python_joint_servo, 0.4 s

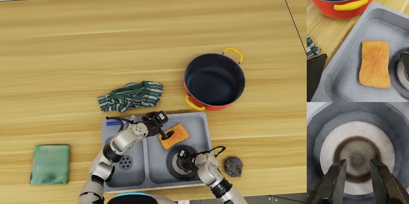R joints -1 -51 19 -32 3 62 52, 205 -166 69, 20 34 -92, 86 -51 -1, 26. L joints -53 5 -28 -1 -32 79 -8, 330 -93 196, 40 -64 -66, -85 -53 1, 80. Camera 30 -37 1081, 40 -1 -92, -5 -100 -1
right.servo_j([-0.013, -0.895, 0.340, -0.555, 0.047, 1.079, 0.913])
right.gripper.move(0.026)
left.servo_j([-0.917, 0.092, -0.495, -0.023, -0.556, 1.387, -0.147])
left.gripper.move(0.080)

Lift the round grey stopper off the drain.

right.servo_j([-0.012, -0.881, 0.357, -0.533, 0.039, 1.051, 0.901])
